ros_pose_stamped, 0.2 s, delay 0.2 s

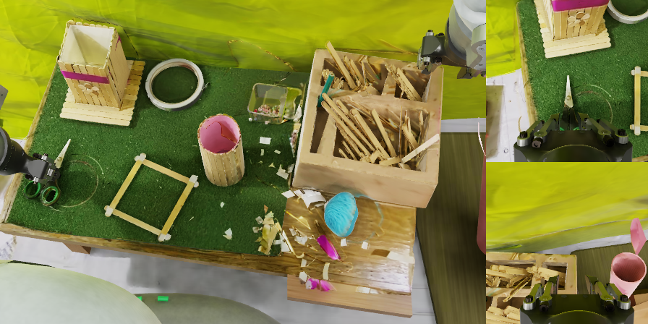R 474 -407 133, 31 -4 -95, -13 -99 0, 40. L 372 162 19, 25 -7 -97, -30 -95 0, 25. Camera 2 -198 877, 41 7 -91, 3 -100 -6
right_pose: {position: {x: 0.4742, y: -0.4070, z: 0.1326}, orientation: {x: 0.985, y: -0.066, z: 0.158, w: 0.009}}
right_gripper: {position: 0.0404}
left_pose: {position: {x: 0.3715, y: 0.1623, z: 0.0195}, orientation: {x: 0.980, y: -0.152, z: 0.129, w: 0.018}}
left_gripper: {position: 0.0250}

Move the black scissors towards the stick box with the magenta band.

right_pose: {position: {x: 0.4741, y: -0.4070, z: 0.1329}, orientation: {x: 0.985, y: -0.066, z: 0.159, w: 0.009}}
right_gripper: {position: 0.0399}
left_pose: {position: {x: 0.3718, y: 0.1625, z: 0.0145}, orientation: {x: 0.979, y: -0.154, z: 0.130, w: 0.019}}
left_gripper: {position: 0.0399}
